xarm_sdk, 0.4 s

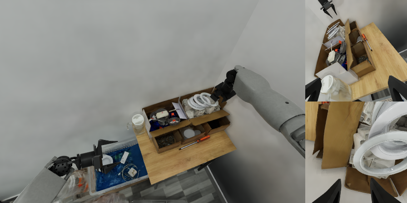R 681 -353 255, 0 0 -100, 83 56 0, 40. L 347 215 318, 33 -89 -31, -87 -16 -47, 89. Base. Camera 158 57 998, 56 0 -83, 0 -100 0
right.set_servo_cartesian([681.2, -353.0, 255.1, -179.8, 0.0, 124.1])
right.set_gripper_position(375)
left.set_servo_cartesian([347.5, 214.8, 317.8, -123.1, -55.7, -131.6])
left.set_gripper_position(839)
base.move(0.0, 0.0, 0.0)

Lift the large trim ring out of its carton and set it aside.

right.set_servo_cartesian([682.0, -353.0, 229.7, -179.2, 0.7, 124.4])
right.set_gripper_position(374)
left.set_servo_cartesian([347.6, 214.9, 317.4, -123.2, -55.5, -131.6])
